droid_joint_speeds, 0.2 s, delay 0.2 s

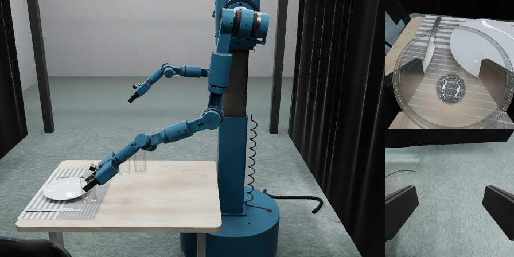R joints 110 -90 74 78 -10 -52 -157, 587 -416 199, 73 -2 -68, -4 -100 -1, 72. L joints -97 -89 98 -61 35 21 -45, 634 485 85, 77 12 -62, 14 -99 -1, 64. Torso joints 317. Base. Camera 171 1963 875, 2 -94 -34, -100 -2 0

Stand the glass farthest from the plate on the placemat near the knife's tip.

[0.00, 0.00, 0.00, 0.00, 0.00, 0.00, 0.00, 0.00, -0.03, -0.03, -0.05, 0.07, 0.06, -0.07, -0.01, 0.18, 0.000, 0.000, 0.000, 0.00]
